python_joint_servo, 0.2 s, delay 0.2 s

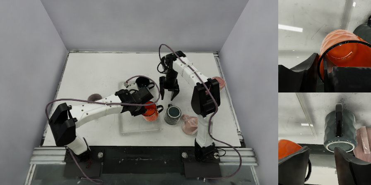R joints 23 119 106 -86 -8 24, 292 -141 129, -18 8 -98, -4 -100 -7, 42. L joints -59 92 73 -50 -17 -73, 202 6 137, 44 -13 -89, 24 -94 26, 7. Camera -175 8 962, 51 1 -86, 0 -100 -1
right.servo_j([0.396, 2.074, 1.850, -1.499, -0.140, 0.421])
right.gripper.move(0.042)
left.servo_j([-1.031, 1.604, 1.281, -0.880, -0.303, -1.276])
left.gripper.move(0.007)

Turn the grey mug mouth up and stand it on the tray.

right.servo_j([0.402, 2.015, 1.752, -1.427, -0.041, 0.293])
left.servo_j([-1.068, 1.737, 1.379, -1.061, -0.364, -1.289])
left.gripper.move(0.000)
